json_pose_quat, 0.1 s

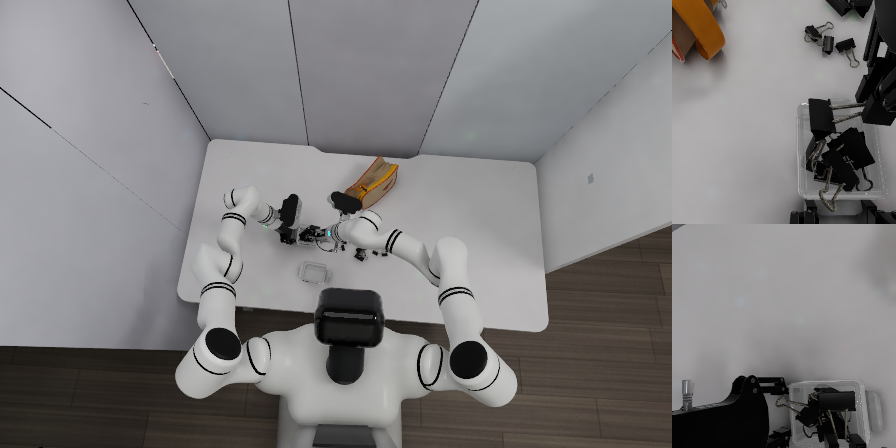R 367 99 71, 15 45 -88, -11 -88 -46, 13. L 392 174 17, 0 -33 -94, -100 8 -2, 39. Camera 15 12 1276, 32 2 -95, 4 -100 0
{"right": {"position": [0.367, 0.099, 0.071], "rotation": [0.235, -0.967, 0.073, -0.059], "gripper": 0.013}, "left": {"position": [0.392, 0.174, 0.017], "rotation": [0.116, 0.668, -0.725, 0.123], "gripper": 0.039}}

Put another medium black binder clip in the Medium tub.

{"right": {"position": [0.369, 0.104, 0.070], "rotation": [0.244, -0.966, 0.065, -0.060], "gripper": 0.000}, "left": {"position": [0.393, 0.174, 0.017], "rotation": [0.115, 0.667, -0.725, 0.124], "gripper": 0.000}}
